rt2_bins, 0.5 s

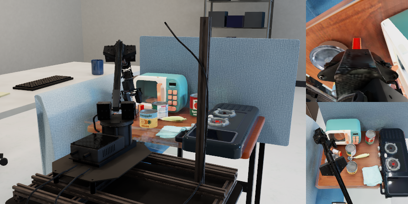R 385 179 51, -14 -33 -93, 92 -39 0, 40. Camera -730 -507 384, 85 46 -25, 47 -88 0

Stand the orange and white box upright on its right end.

0 128 128 125 128 127 128 48
